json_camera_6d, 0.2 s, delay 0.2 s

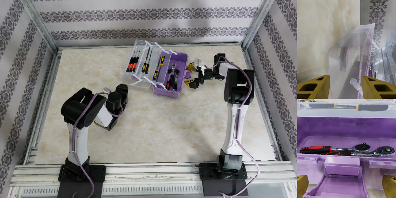R 207 -128 1125, -94 1 34, 17 -85 50, 84. L -123 -53 1091, 21 -66 72, 8 -72 -69, 33. Camera 965, -2 -49 -87
{"right": {"position": [0.207, -0.128, 1.125], "rotation": [-0.291, -0.525, -0.800, 0.166, -0.851, 0.498], "gripper": 0.084}, "left": {"position": [-0.123, -0.053, 1.091], "rotation": [-0.973, -0.205, 0.103, 0.080, -0.723, -0.686], "gripper": 0.033}}

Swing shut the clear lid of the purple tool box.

{"right": {"position": [0.207, -0.128, 1.125], "rotation": [-0.290, -0.524, -0.801, 0.166, -0.852, 0.497], "gripper": 0.084}, "left": {"position": [-0.120, -0.060, 1.085], "rotation": [-0.974, -0.198, 0.113, 0.061, -0.702, -0.710], "gripper": 0.034}}
